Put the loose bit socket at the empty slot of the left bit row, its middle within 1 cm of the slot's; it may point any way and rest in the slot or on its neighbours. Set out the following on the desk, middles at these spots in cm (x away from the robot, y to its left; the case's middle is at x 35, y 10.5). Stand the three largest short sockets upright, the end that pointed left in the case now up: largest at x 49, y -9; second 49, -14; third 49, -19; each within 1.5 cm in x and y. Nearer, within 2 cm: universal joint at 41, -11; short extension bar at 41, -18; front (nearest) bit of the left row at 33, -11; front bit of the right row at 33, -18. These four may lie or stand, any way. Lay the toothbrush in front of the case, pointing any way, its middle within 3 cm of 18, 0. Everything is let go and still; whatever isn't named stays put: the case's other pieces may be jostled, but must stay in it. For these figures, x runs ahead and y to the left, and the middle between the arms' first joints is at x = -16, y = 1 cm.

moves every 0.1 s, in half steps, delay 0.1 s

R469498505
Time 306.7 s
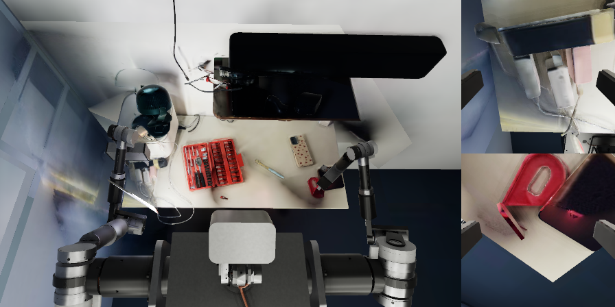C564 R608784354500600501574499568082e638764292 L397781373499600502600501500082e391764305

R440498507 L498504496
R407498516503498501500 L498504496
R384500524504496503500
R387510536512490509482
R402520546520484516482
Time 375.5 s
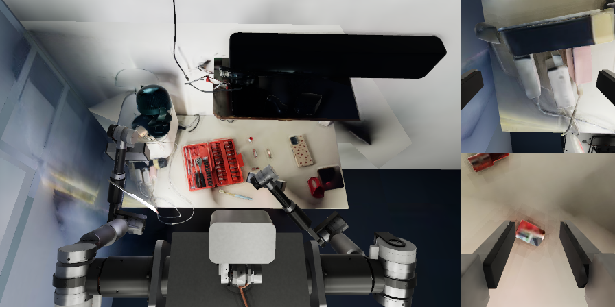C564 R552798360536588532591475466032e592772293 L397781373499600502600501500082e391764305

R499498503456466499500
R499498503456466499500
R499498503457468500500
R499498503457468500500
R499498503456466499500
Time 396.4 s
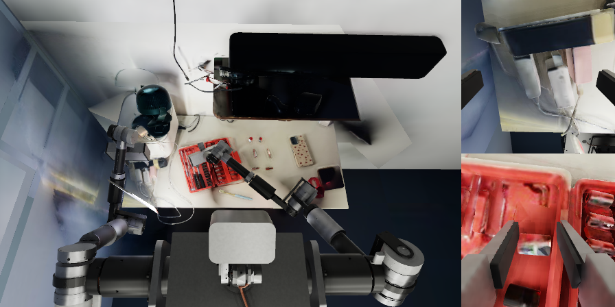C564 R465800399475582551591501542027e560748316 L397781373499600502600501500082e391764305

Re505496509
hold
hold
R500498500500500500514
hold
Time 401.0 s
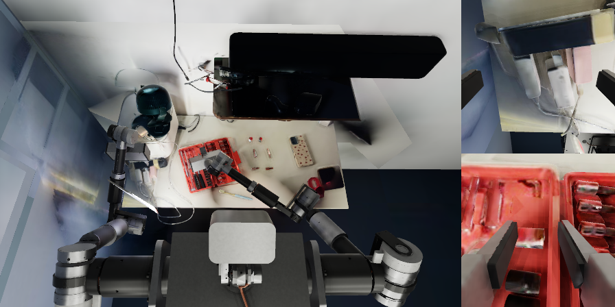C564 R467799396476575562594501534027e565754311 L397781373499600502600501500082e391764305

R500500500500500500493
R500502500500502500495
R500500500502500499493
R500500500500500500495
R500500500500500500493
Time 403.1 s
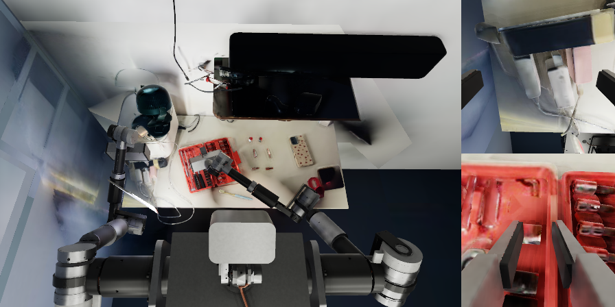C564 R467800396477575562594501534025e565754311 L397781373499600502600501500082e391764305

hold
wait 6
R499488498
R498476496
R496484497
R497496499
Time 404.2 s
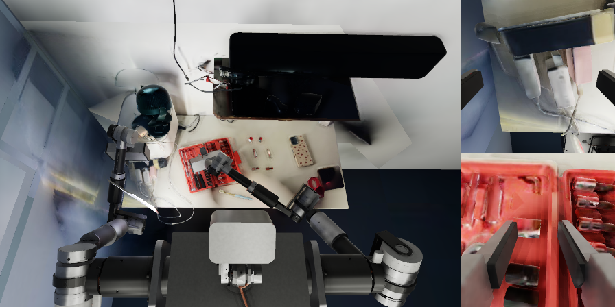C564 R468799395477575562594501534029e565754311 L397781373499600502600501500082e391764305

R501496502500496500500
R503494505500494500500
R503496505
hold
hold
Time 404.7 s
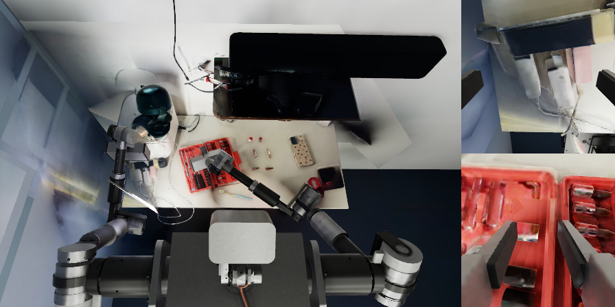C564 R468798396476575561593500536029e567754313 L397781373499600502600501500082e391764305

hold
R498498501500474496500
R496496502498450492500
R502496508498450492500
R501494506500450491500
R498494505500448491500
R499496507498448492500
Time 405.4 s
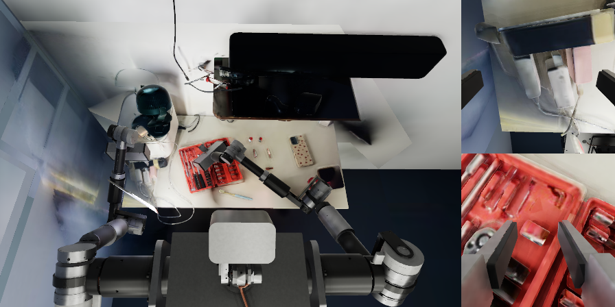C564 R466796395456578544567495574029e576751320 L397781373499600502600501500082e391764305

R501494506498450492500
R500494504500450491500e489472522
R497494504499448489500e475468520
R495496503497450490500
R493492504498448492500
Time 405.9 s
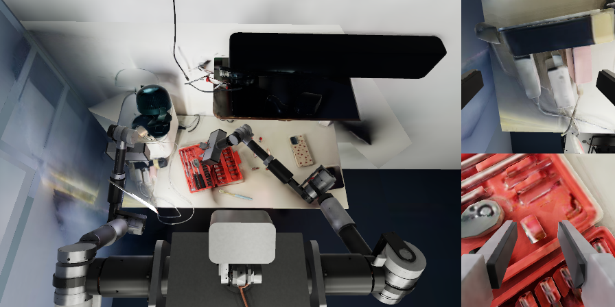C564 R466796396448583518520492598029e575743328 L397781373499600502600501500082e391764305

R495496503498448492500
R491504500498466496500
R489514497498482496500
R494510497499490498500
R496500497
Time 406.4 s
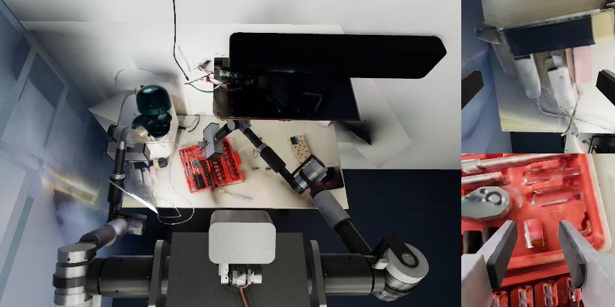C564 R465797396449586499486493599029e565731333 L397781373499600502600501500082e391764305

R497500499
hold
hold
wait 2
R495504498500500500495
R489508497500498500495
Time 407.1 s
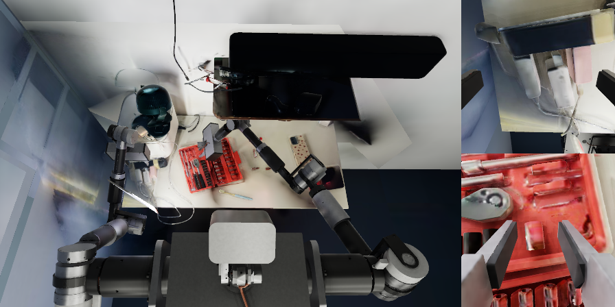C564 R464797396449586499486493599028e564731333 L397781373499600502600501500082e391764305

R494516497500500500500
R500522496
R501518497
R499514498
R499508498
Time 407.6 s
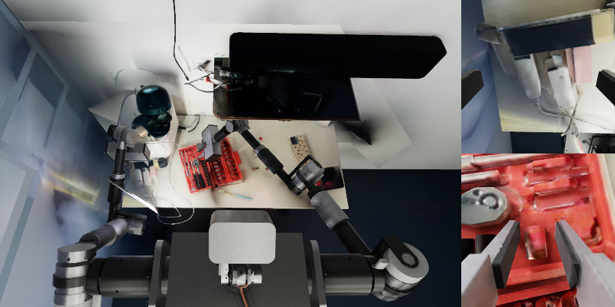C564 R463801396449586499486493599025e562731331 L397781373499600502600501500082e391764305

hold
hold
hold
R507502501
R514506501499502498500
R515504503498504496500
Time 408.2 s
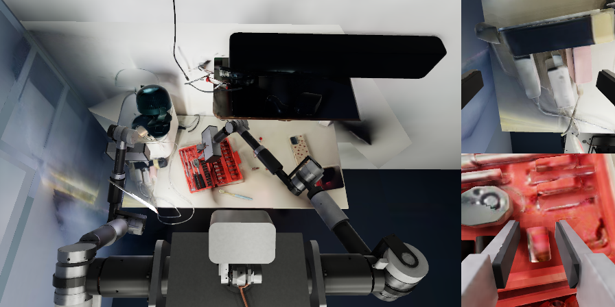C564 R463802395449586499486493599025e562731331 L397781373499600502600501500082e391764305

R516502505496504497500
R515500506496504497500
R515500506498504496500
R515500506496504497500
R515500506496504497500
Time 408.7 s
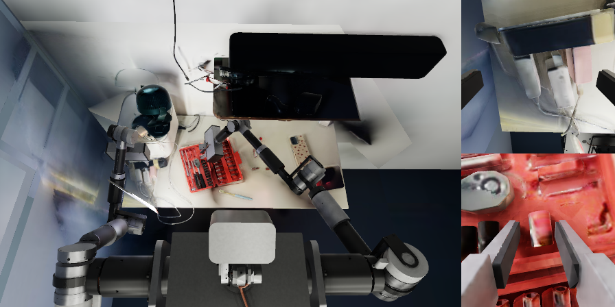C564 R466802395451587498488496599025e564732332 L397781373499600502600501500082e391764305

R512502505
R504500503
Re493502495
Re493502495
hold
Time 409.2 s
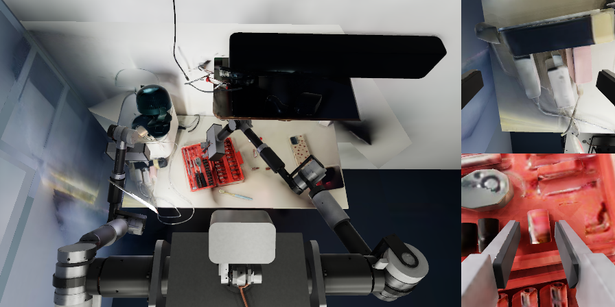C564 R468802397452588498490497599025e564731332 L397781373499600502600501500082e391764305

hold
hold
hold
R493500499
R484500500
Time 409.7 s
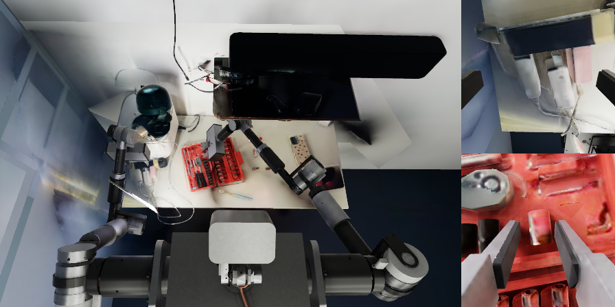C564 R468802397452588498490497599025e563731332 L397781373499600502600501500082e391764305

R488500499
hold
hold
hold
R500500500500500500495
R500500500500500500495
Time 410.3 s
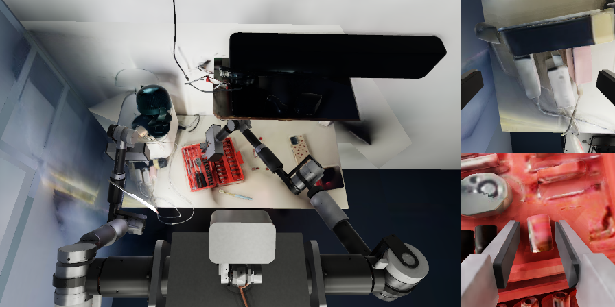C564 R467803397452588498491498600023e561730332 L397781373499600502600501500082e391764305

R500500500500500500493
R500500500500500500493
R500500500500500500493
R500500500500500500494
R500500500500500500494
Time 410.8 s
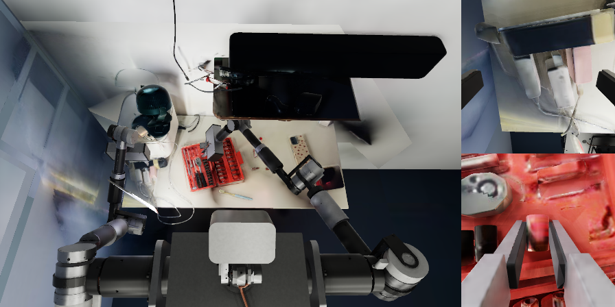C564 R467803397452588498491498600015e561730332 L397781373499600502600501500082e391764305

R500500500500500500495
R500500500500500500495
R500500500500500500507
hold
hold
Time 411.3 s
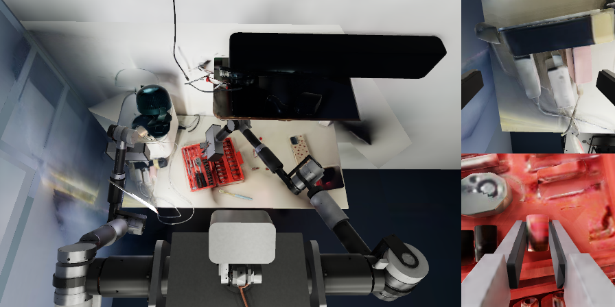C564 R467803397452588498491498600015e562730332 L397781373499600502600501500082e391764305

hold
R500486500
R500472500
R520470491500508500500
R545474482500514500500
R583492469500522500500
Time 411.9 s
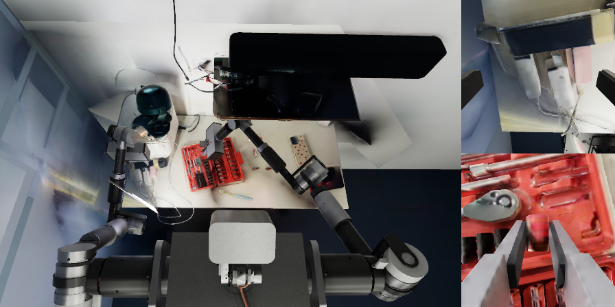C564 R469796395452588499494498600015e568734331 L397781373499600502600501500082e391764305

R610502454500530500500
R623510450500534500500e618598436
R623508450498534501500e603586426
R617506448498534501500
R618506450500534500500
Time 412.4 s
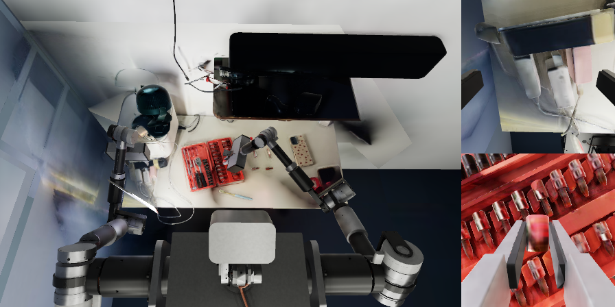C564 R498796382454588513524499597015e598756319 L397781373499600502600501500082e391764305

R620504449498534501500
R619502447498534501500
R620506449500534500500
R620506449500534500500
R617506448497532499500
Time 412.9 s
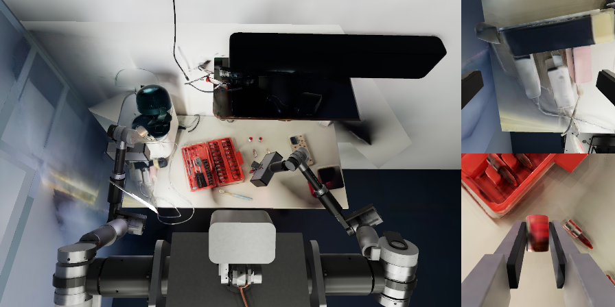C564 R530796369460588526554500584015e623767299 L397781373499600502600501500082e391764305

R616506449497532499500e568512407
R578526467500522500500e545512419
R539548479500510500500
R518540488
R506528494
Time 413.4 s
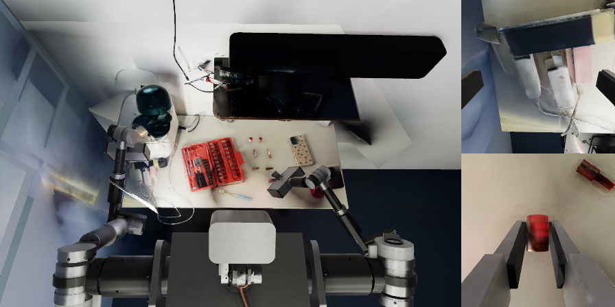C564 R550802360465588533570501571015e637769280 L397781373499600502600501500082e391764305

R502514499
hold
hold
hold
R500500500500500500517
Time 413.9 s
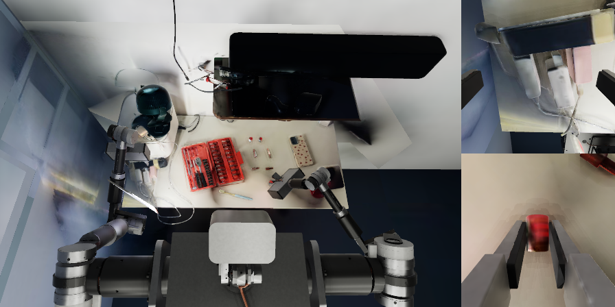C564 R551804360466588534571501571015e637770278 L397781373499600502600501500082e391764305

R500500500500500500517
hold
hold
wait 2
R500476500495500496500
R500454500492500493500
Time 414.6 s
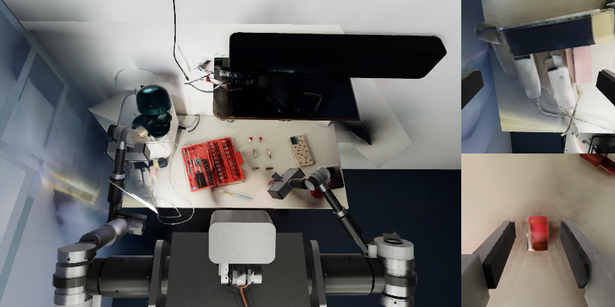C564 R552804359467589532570501571032e636769280 L397781373499600502600501500082e391764305

R497464506479500477500
R497486504463500461500
R489486508463498461500
R491490509460498460500
R492492507459500458500
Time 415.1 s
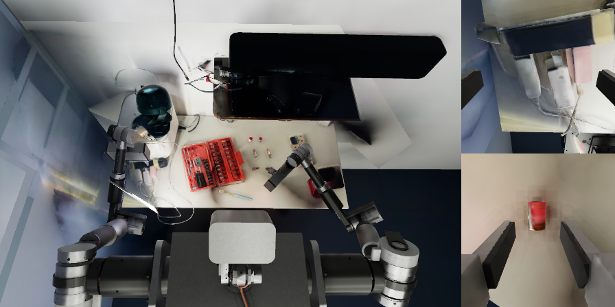C564 R553800358491599508570501571032e621765303 L397781373499600502600501500082e391764305

R491490505460500460500
R491494505460498460500
R493494504459498458500
R495498503464500463500
R493504504469500467500
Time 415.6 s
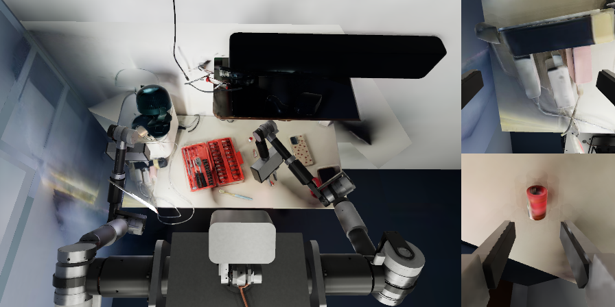C564 R552799359534587465571501571032e593749326 L397781373499600502600501500082e391764305

R494502501483500482500
R494498501e483498498
hold
hold
hold
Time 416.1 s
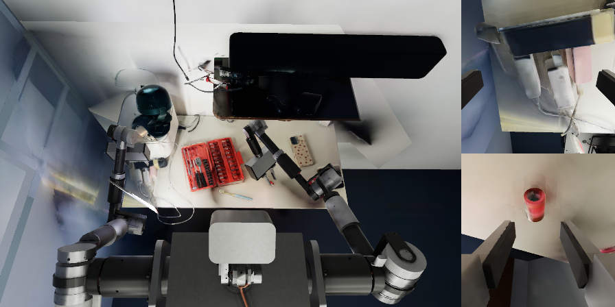C564 R552800360543579457571500571032e582743330 L397781373499600502600501500082e391764305

hold
hold
hold
R501514497500504500500
R498528496501508502500
R498526496
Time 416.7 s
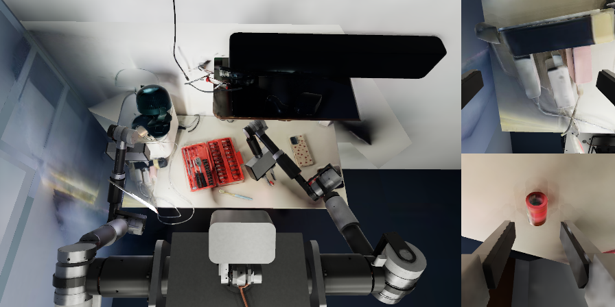C564 R552802359542579456572500570032e582744330 L397781373499600502600501500082e391764305

R501520497
R502512499
hold
R500500500500500500495
R500500500500500500495
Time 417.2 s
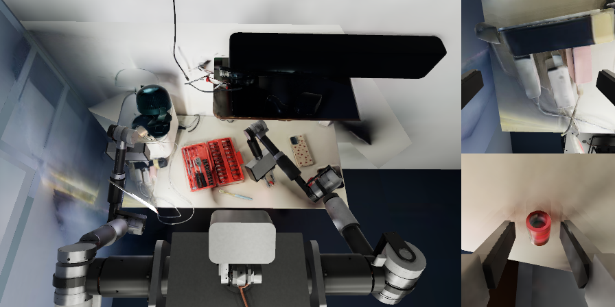C564 R552805359541580455573501568030e582745329 L397781373499600502600501500082e391764305

R500500500500500500493
R500500500500500500493
R500500500500500500493
R500500500500500500493
R500500500500500500493
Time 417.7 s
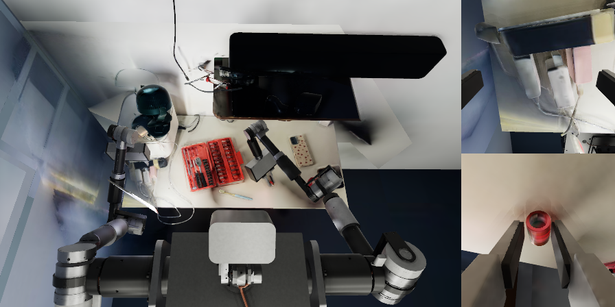C564 R552805359541580455573501568018e582745329 L397781373499600502600501500082e391764305

R500500500500500500493
R500500500500500500494
R500500500500498500495
R500500500500500500495
R500500500500500500507
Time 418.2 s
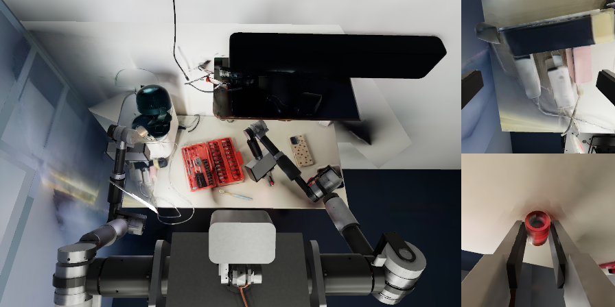C564 R552805359541579455573501569015e582745329 L397781373499600502600501500082e391764305

hold
hold
hold
R500482500
R500466500
R496476509524498510500
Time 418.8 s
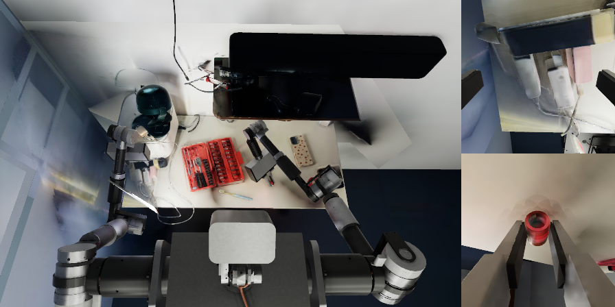C564 R551803358542579455572501569015e584746328 L397781373499600502600501500082e391764305

R492488515547494520500
R498494517551494523500
R497494520549494523500
R501492536548496526500e567542455
R503494548547498529500e567538452
